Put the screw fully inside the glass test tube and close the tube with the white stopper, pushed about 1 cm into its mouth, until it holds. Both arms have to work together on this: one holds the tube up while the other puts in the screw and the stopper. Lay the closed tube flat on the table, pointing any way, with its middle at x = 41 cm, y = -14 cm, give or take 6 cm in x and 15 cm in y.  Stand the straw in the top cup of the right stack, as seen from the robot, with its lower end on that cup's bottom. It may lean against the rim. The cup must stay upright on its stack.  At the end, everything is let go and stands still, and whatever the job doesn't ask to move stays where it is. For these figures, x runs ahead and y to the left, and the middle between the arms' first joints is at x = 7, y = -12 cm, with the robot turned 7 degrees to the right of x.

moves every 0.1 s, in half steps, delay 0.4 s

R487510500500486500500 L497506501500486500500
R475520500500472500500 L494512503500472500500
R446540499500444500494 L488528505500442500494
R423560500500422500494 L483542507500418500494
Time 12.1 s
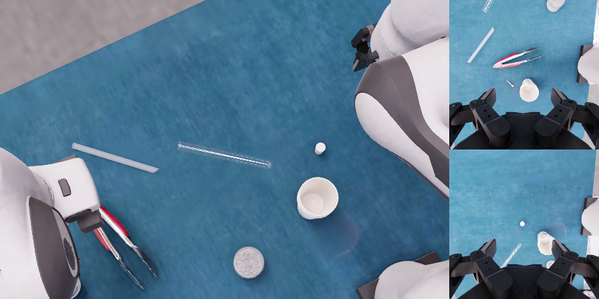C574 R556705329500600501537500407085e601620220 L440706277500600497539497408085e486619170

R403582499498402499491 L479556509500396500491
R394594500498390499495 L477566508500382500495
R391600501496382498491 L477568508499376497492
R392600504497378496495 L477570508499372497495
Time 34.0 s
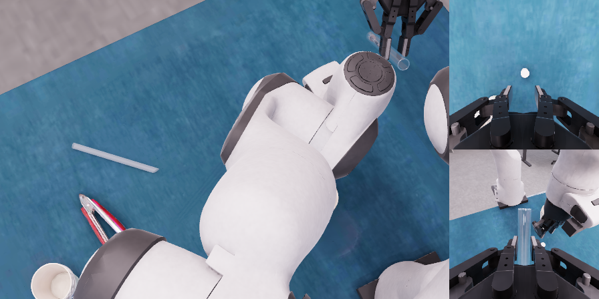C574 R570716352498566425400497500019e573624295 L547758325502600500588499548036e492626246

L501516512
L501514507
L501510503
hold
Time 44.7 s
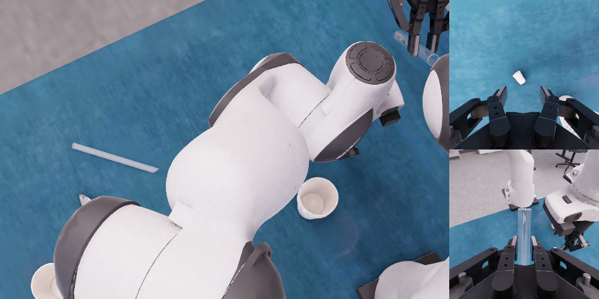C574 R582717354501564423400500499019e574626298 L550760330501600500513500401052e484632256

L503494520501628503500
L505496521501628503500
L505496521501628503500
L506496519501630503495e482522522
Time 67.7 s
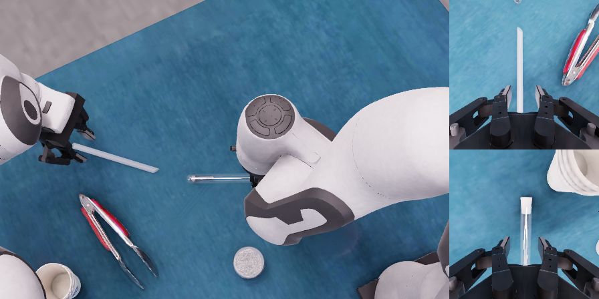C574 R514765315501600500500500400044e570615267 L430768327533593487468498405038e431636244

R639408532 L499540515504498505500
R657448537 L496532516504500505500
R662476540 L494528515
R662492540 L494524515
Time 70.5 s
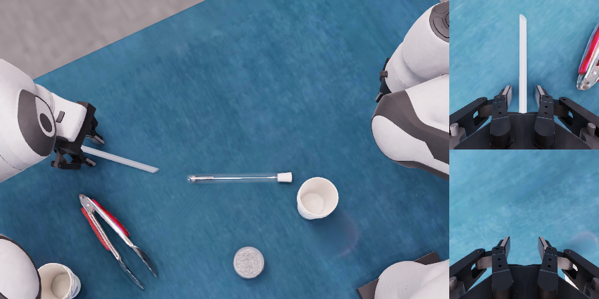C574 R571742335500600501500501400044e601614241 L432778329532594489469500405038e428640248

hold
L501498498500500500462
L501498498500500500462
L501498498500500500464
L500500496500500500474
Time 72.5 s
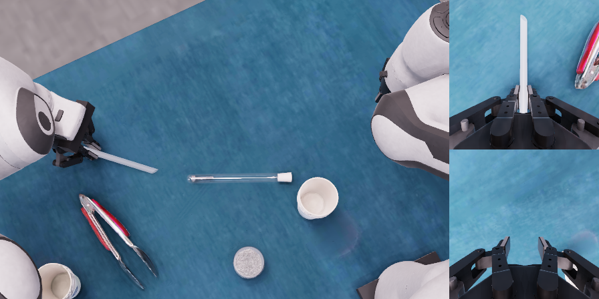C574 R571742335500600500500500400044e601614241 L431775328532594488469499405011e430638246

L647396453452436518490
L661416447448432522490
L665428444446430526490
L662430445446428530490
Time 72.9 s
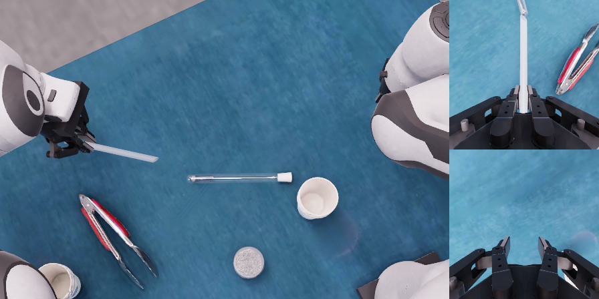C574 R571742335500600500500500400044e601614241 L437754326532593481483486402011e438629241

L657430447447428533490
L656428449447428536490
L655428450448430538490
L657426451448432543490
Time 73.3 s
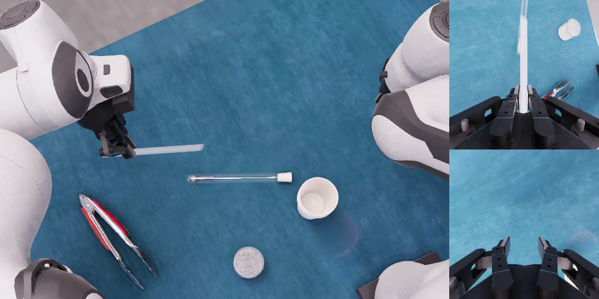C574 R571742335500600500500500400044e601614241 L464742317529588463524456414011e452622239

L658426454450434544490
L659424459451436546490
L660422462450438548490
L660422462449440550490
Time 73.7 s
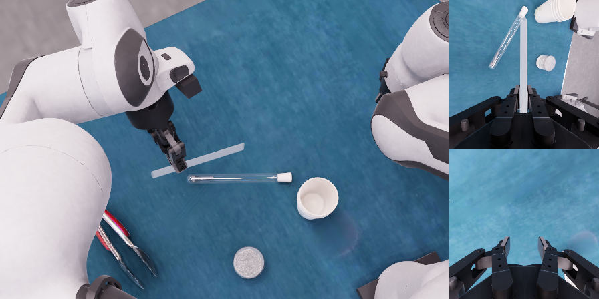C574 R571742335500600500500500400044e601614241 L484734308526582450557444439011e460620238

L664424464448442552490
L664426467449444554490
L666430468449446554490e528528553
L664442471449450554490e529536565
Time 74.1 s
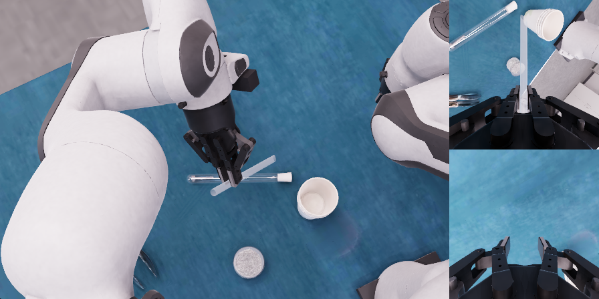C574 R571742335500600500500500400044e601614241 L506724299523574436585453476011e467619238

L659454473449452554490
L614492490463466537490
L571526503475478518490
L535528516484488505490
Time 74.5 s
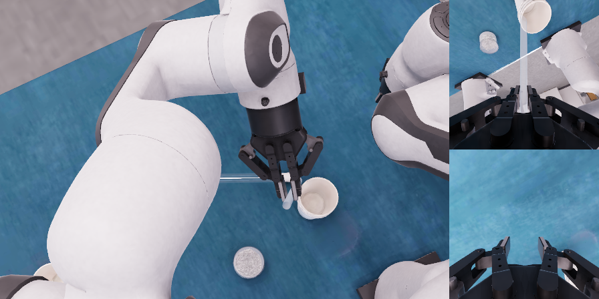C574 R571742335500600500500500400044e601614241 L532713290520563425598485514011e472621242

L519520524490490497490
L517508527496492495490
L521498525500494496490
L523494521500496496490
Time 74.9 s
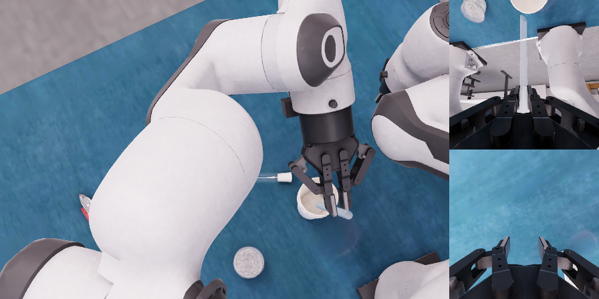C574 R571742335500600500500500400044e601614241 L541715286519556419597502524011e475624247

L524494519501496494490
L521496516
L518500509
L511504506
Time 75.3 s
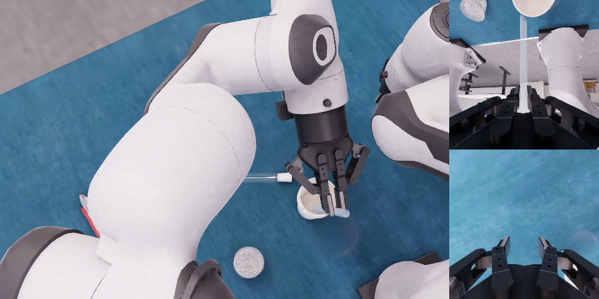C574 R571742335500600500500500400044e601614241 L541715288520555419597502525011e474626250

L505504503
L502504501
hold
hold
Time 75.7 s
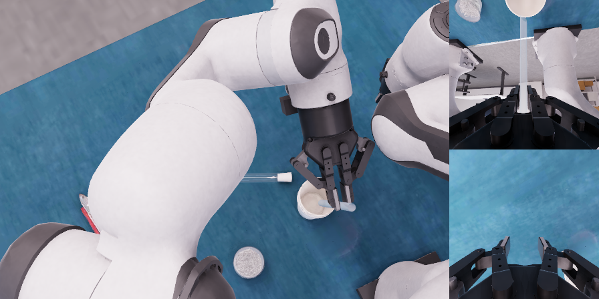C574 R571742335500600500500500400044e601614241 L543715289522554419596500526011e474626251

hold
hold
L498518504
L496538507
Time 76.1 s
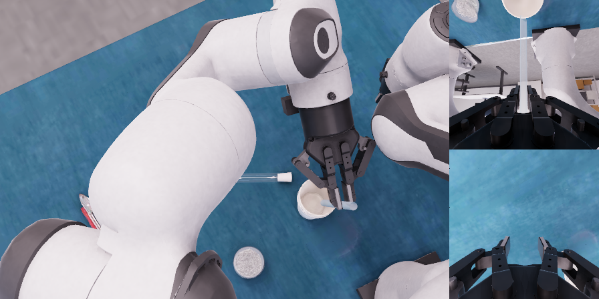C574 R571742335500600500500500400044e601614241 L544715290523554419596499527011e474627252

L493562512
L491582513
L486594513
L486598513499506502490
L486584513500508500490
L487570511502508501490
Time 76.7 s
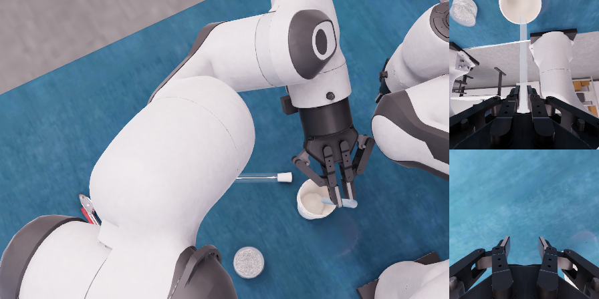C574 R571742335500600500500500400044e601614241 L544720292524554420596499529011e474629254

L489550512503508499490
L489538512504508497490
L490524511504508497490
L489516508504508497490
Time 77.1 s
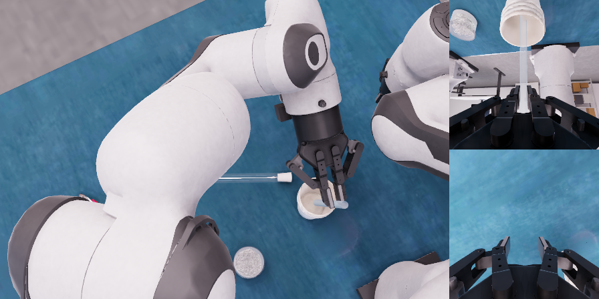C574 R571742335500600500500500400044e601614241 L543734293524553419596502530011e473634260

L488512505504508497490
L488510505505508498490
L488510505505508498490
L491508504504508497490
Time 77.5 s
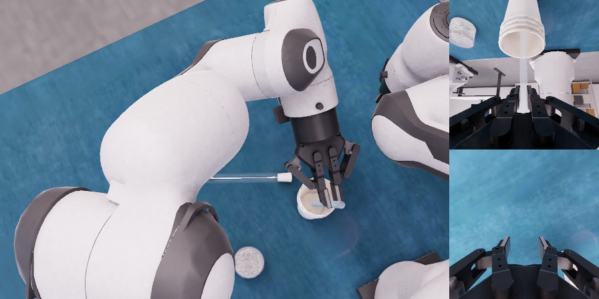C574 R571742335500600500500500400044e601614241 L543736294524553419595502530011e473636262

L495504502
hold
hold
hold
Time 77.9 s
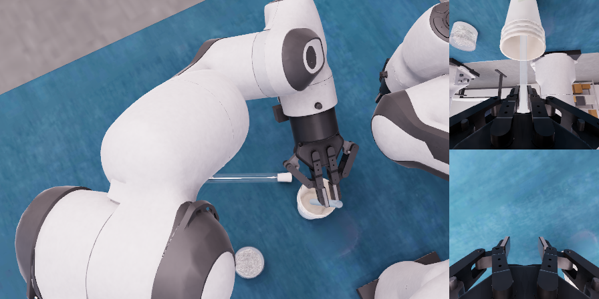C574 R571742335500600500500500400044e601614241 L542737295522555419596501527011e473637263

hold
hold
L498498499499500502539
L498498499499500502539
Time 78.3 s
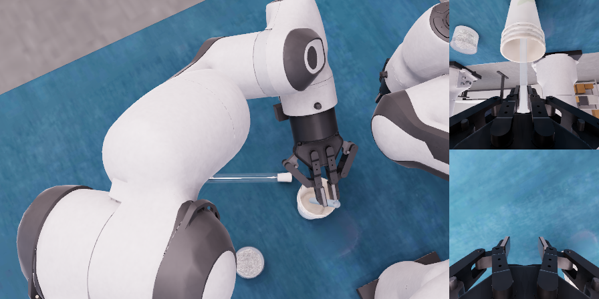C574 R571742335500600500500500400044e601614241 L542738295522555419597500526011e474637263

L499498497499500502538
L499498497499500502529
L499498497499500502521
L499498497499500502512
hold
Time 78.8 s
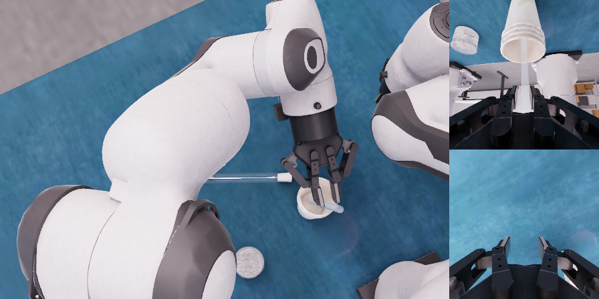C574 R571742335500600500500500400044e601614241 L542738295522555419597500526034e474637263

hold
hold
hold
hold
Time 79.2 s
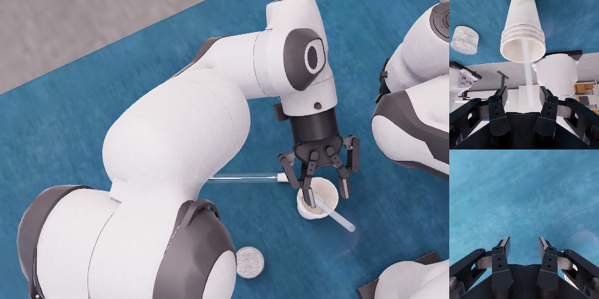C574 R571742335500600500500500400044e601614241 L542738295522555419597500526050e474637263

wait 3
L496488516
L493478530
L486454556
L482434577
L483416579
L487406577
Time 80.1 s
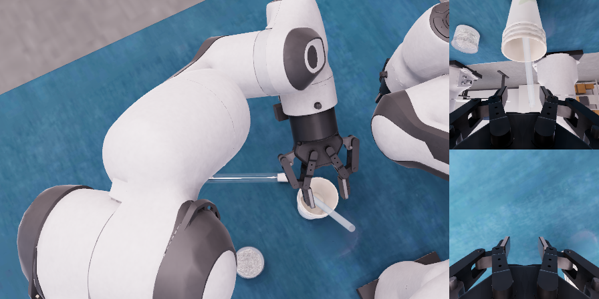C574 R571742335500600500500500400044e601614241 L541737295521555419597501526050e474637263

L492420559
L497436544
L501466528
L505488516
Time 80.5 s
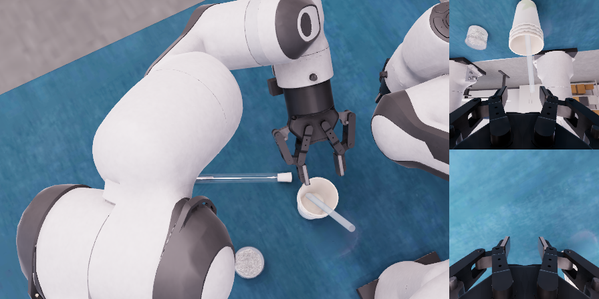C574 R571742335500600500500500400044e601614241 L538725305521555419597501526050e473638263

L507502508
L507508504
L507506504
L505504503
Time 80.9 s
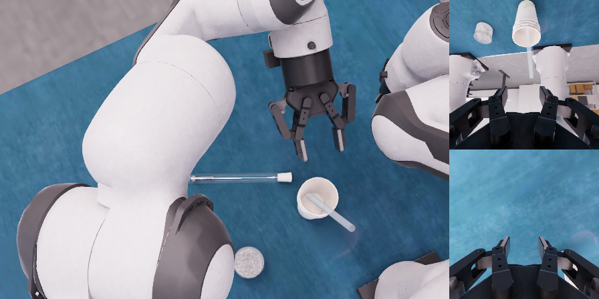C574 R571742335500600500500500400044e601614241 L537716310521556420597501526050e473639264

L503500504
L502496501
L502496501
L501496498
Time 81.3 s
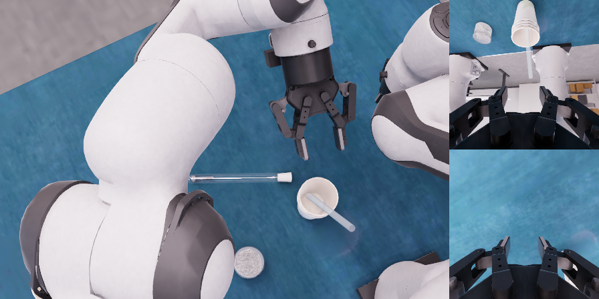C574 R571742335500600500500500400044e601614241 L537717310521555419597501526050e473640265

hold
hold
hold
hold
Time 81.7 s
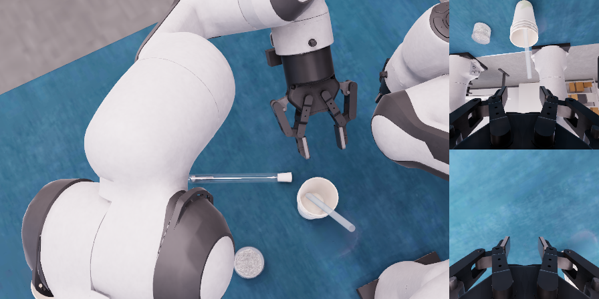C574 R571742335500600500500500400044e601614241 L538717311521555419597501526050e473640266

hold
hold
hold
hold
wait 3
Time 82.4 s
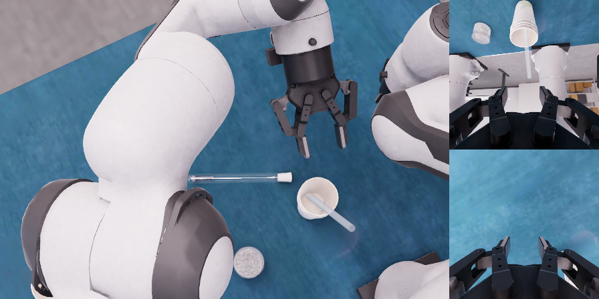C574 R571742335500600500500500400044e601614241 L538717311521555419597501526050e473640266

hold
hold
hold
hold
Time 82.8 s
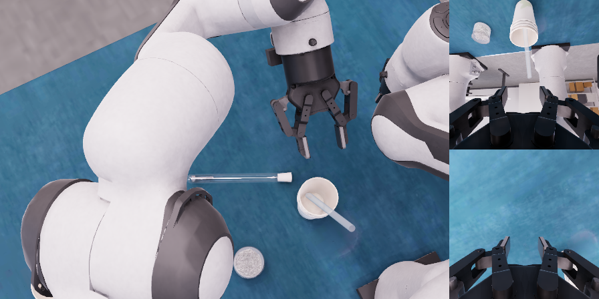C574 R571742335500600500500500400044e601614241 L538717311521555419597501526050e473640266

hold
hold
hold
hold
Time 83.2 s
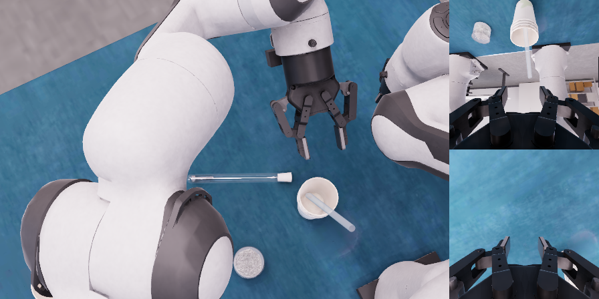C574 R571742335500600500500500400044e601614241 L538717311521554419597501526050e473640266

done
